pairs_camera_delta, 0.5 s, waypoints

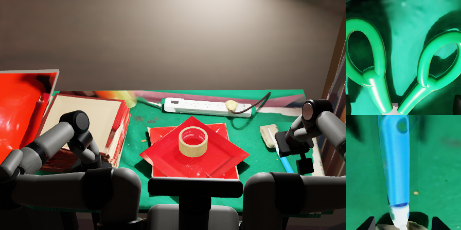R 351 117 1555, -5 50 86, -97 16 -15, 37. L -237 215 1518, -3 74 68, -92 -29 28, 67. Camera 1227, 0 -72 -70

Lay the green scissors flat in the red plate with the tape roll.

R: position x=+0 y=+0 z=-1 rotation rx=-0.2 ry=-0.1 rz=-0.1 grip=+2 | L: position x=+2 y=+5 z=+5 rotation rx=+0.1 ry=+0.2 rz=-0.5 grip=-40
